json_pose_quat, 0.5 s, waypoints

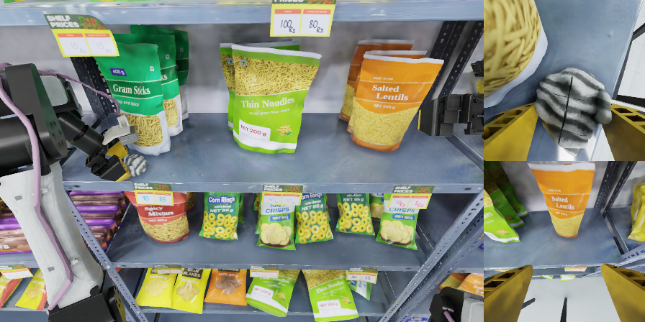R 271 -327 203, 83 -1 -55, -2 -100 -1, 94. L 373 375 12, 20 -48 -85, -92 -40 0, 78. Camera -137 47 427, 79 3 -62, 2 -100 -1
{"right": {"position": [0.271, -0.327, 0.203], "rotation": [0.001, -0.880, 0.011, -0.474], "gripper": 0.094}, "left": {"position": [0.373, 0.375, 0.012], "rotation": [0.151, 0.804, -0.529, 0.225], "gripper": 0.078}}

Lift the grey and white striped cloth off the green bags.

{"left": {"position": [0.372, 0.374, 0.016], "rotation": [0.150, 0.803, -0.529, 0.228], "gripper": 0.070}}
